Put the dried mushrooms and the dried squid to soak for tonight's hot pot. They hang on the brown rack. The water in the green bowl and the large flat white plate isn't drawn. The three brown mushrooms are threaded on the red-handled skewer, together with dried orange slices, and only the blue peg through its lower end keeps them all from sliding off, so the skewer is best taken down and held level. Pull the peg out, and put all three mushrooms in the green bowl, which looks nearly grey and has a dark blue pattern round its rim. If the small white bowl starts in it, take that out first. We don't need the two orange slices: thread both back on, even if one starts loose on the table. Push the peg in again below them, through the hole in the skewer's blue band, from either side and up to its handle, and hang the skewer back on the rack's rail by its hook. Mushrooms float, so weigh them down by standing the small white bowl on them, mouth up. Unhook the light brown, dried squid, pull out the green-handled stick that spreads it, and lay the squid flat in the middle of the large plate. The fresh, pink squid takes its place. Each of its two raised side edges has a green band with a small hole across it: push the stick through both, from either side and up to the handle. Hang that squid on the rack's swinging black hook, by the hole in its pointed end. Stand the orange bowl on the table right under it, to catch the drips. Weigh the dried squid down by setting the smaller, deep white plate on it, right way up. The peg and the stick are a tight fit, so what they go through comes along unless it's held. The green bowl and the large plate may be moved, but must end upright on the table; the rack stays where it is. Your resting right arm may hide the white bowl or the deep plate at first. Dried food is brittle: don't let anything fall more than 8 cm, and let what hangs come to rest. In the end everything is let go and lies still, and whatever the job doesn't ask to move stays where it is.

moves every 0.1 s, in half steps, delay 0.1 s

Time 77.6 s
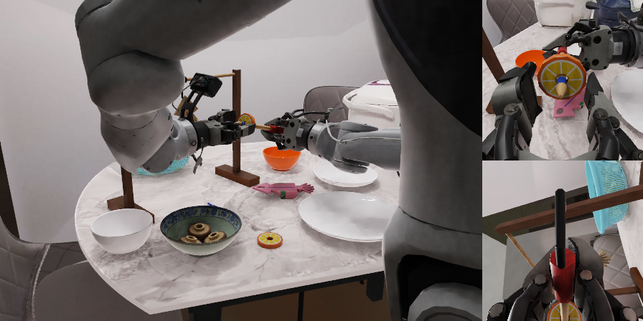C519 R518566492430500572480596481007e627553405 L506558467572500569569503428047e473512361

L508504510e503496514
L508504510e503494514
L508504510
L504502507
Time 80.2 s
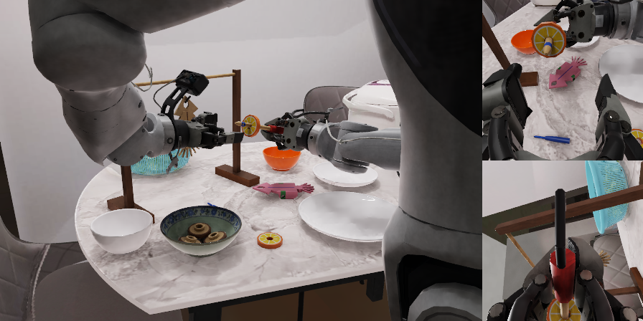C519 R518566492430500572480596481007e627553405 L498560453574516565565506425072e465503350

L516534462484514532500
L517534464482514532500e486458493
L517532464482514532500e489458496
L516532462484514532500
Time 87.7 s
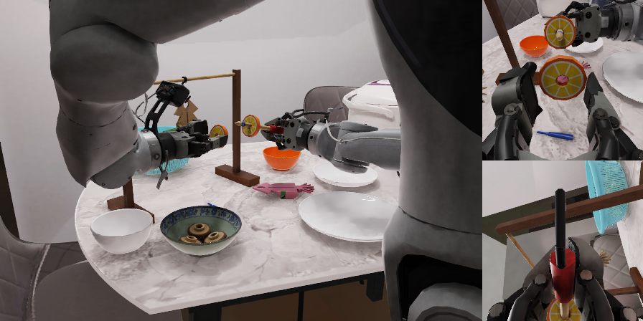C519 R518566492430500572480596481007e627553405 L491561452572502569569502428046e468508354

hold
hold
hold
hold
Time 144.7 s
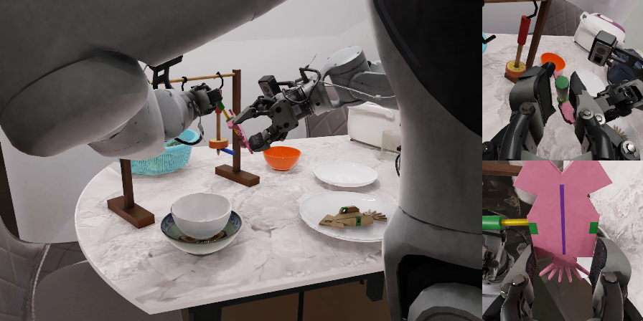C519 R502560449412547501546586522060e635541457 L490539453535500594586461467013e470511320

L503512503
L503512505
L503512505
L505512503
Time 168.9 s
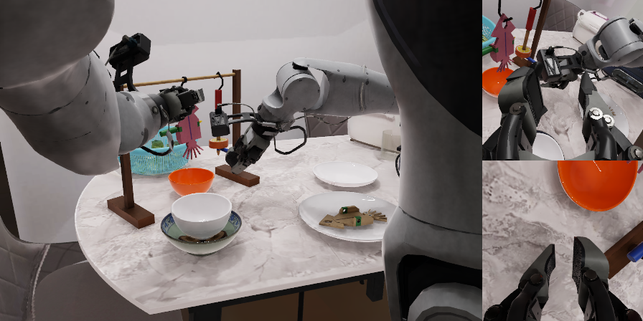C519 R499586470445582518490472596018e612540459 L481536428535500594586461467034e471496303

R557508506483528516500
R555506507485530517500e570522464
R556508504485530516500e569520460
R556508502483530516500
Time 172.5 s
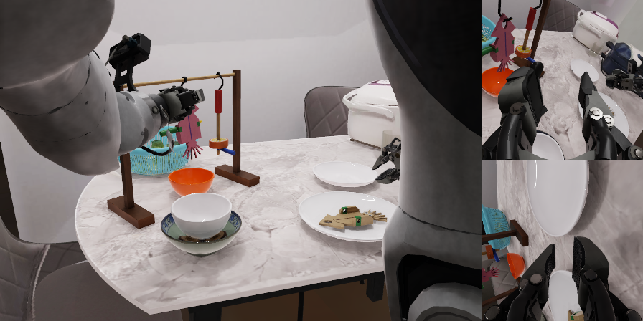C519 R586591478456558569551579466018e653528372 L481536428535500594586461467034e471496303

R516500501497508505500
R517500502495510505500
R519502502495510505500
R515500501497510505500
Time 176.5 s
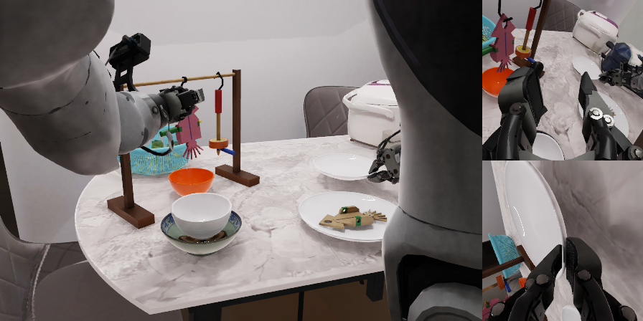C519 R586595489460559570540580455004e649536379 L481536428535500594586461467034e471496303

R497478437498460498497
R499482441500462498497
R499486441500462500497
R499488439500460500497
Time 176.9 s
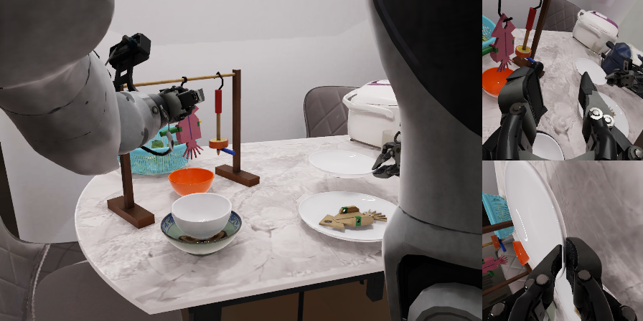C519 R584590478442559556550580467004e661528380 L481536428535500594586461467034e471496303

R501494438500460498497
R501494438500460498497e542466515
R501496438498462498497e536470517
R500498443500462498497
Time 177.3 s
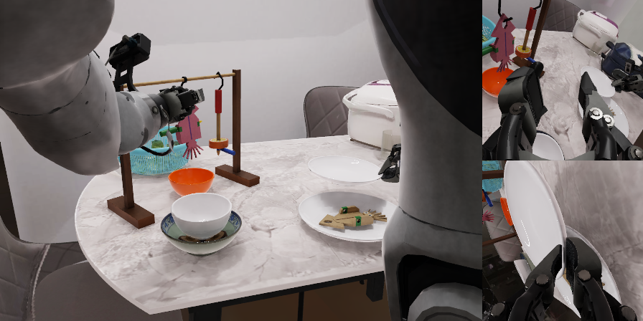C519 R583588465429559537557580482004e671521383 L481536428535500594586461467034e471496303

R498498441500460500497
R499500441500462500497
R503504465498478498497
R501502469498480498497
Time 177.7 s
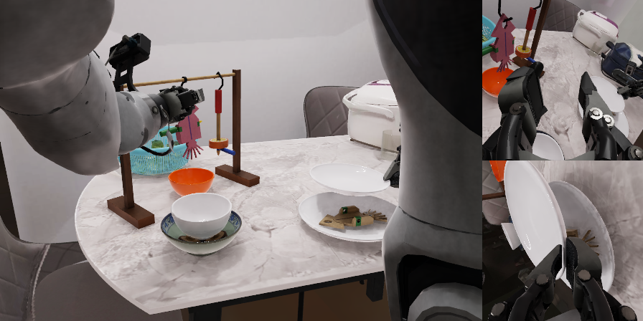C519 R583588454421559518559580497004e677517388 L481536428535500594586461467034e471496303

R499498466500478500497
R501498465500478500497
R500500473498484498497
R501508484498490498497
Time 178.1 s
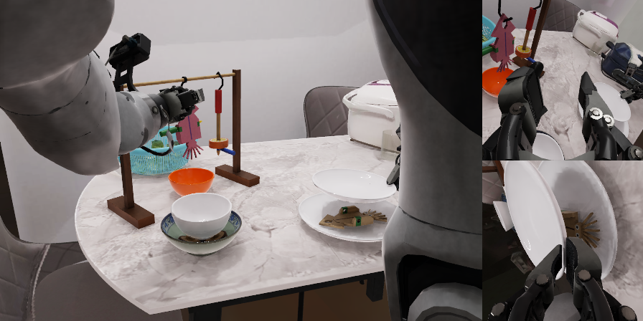C519 R582587448420559507560580505004e680515392 L481536428535500594586461467034e471496303

R499512488500492500497
R500514490500494500497
R500514490498496500497
R498512490498494500497
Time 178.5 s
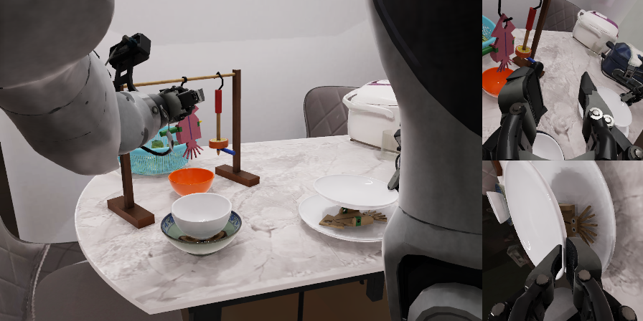C519 R582589446420560503560580508004e681515393 L481536428535500594586461467034e471496303

R498512490500494500497
R499508494
R501506496
hold
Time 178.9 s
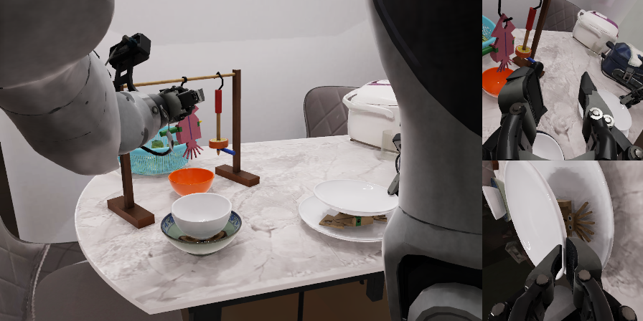C519 R582592444420560501560580509004e681516395 L481536428535500594586461467034e471496303

hold
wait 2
R500504500
R502510502
R502510502
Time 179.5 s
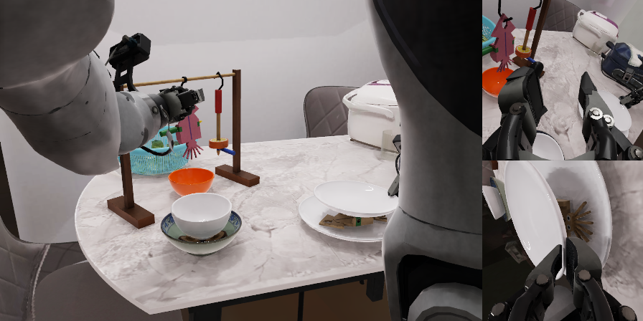C519 R582592444420560500559580509004e681516395 L481536428535500594586461467034e471496303

R500512500
R500514500
R500512500
R500512500
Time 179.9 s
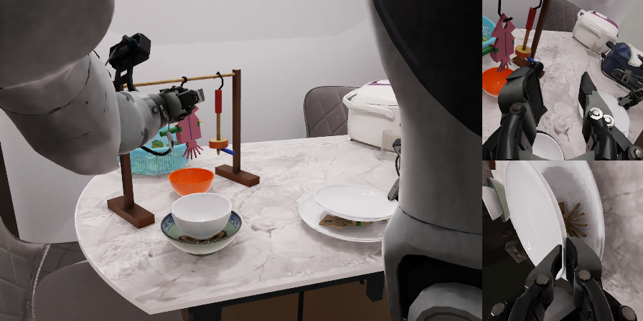C519 R582595444420560500559580509004e680517395 L481536428535500594586461467034e471496303

R502514500
R500500500
R500500500500500500497
hold
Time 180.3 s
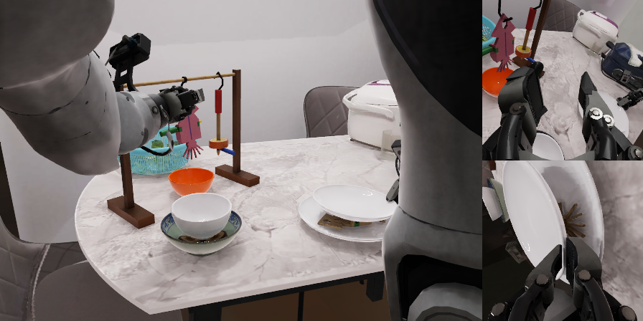C519 R582595445419559501559580509004e680518396 L481536428535500594586461467034e471496303

hold
hold
hold
R502502500500500500521
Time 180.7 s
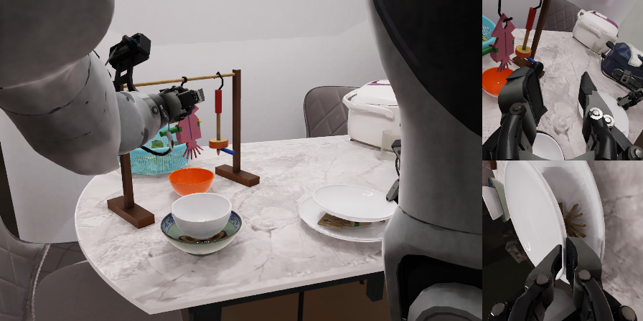C519 R582595445419559500558581510003e680518396 L481536428535500594586461467034e471496303

R502502500500500500521
R502502500500500500517
hold
hold
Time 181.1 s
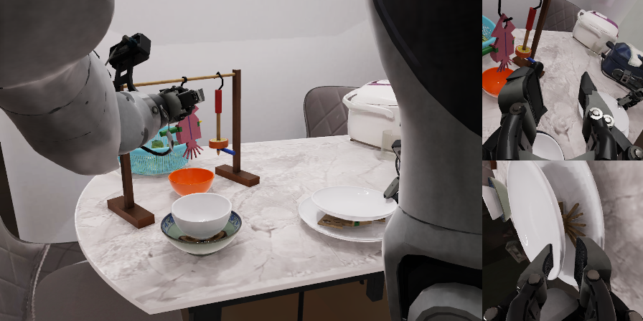C519 R582595444419558500558581510023e680518395 L481536428535500594586461467034e471496303

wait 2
R515490501
R531478500
R540472497
R544470497
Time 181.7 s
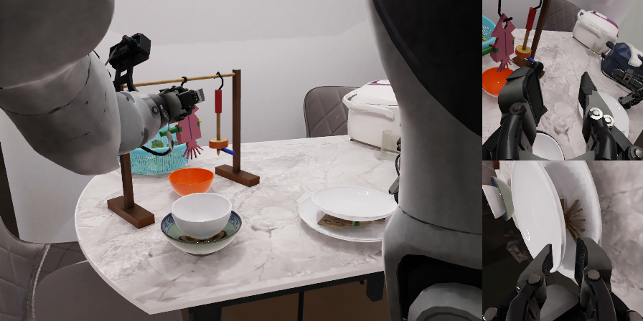C519 R585592445418558501558581510024e681515394 L481536428535500594586461467034e471496303

R528482498
R510496500
hold
hold
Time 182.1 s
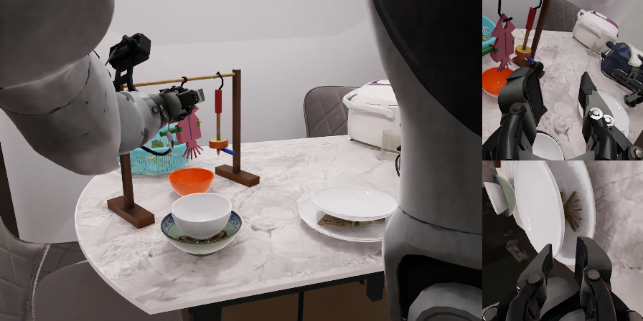C519 R590590444419558501558581510024e683510393 L481536428535500594586461467034e471496303

hold
hold
hold
hold
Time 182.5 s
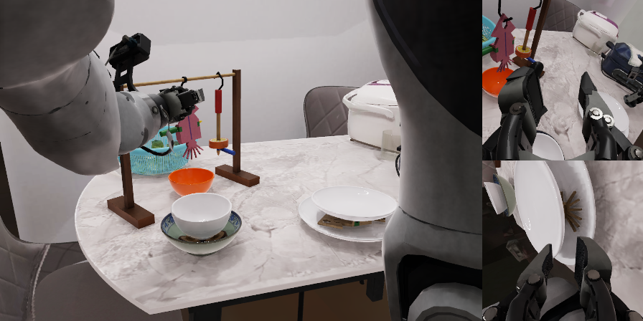C519 R590590444419558501558581510024e683510393 L481536428535500594586461467034e471496303

hold
hold
hold
hold
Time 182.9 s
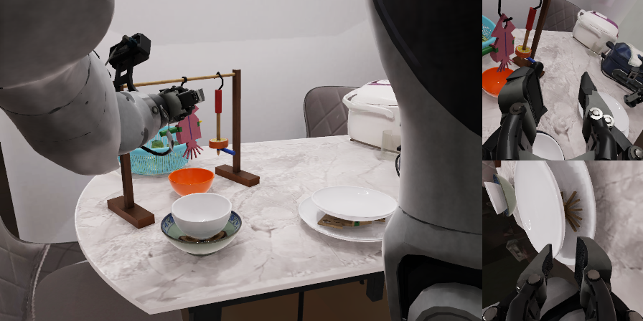C519 R590590444419558500558581510024e683510393 L481536428535500594586461467034e471496303

hold
hold
hold
hold
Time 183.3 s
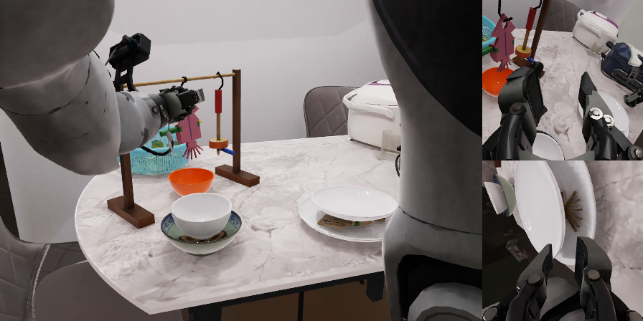C519 R590590444419558500558581510024e683510393 L481536428535500594586461467034e471496303

done
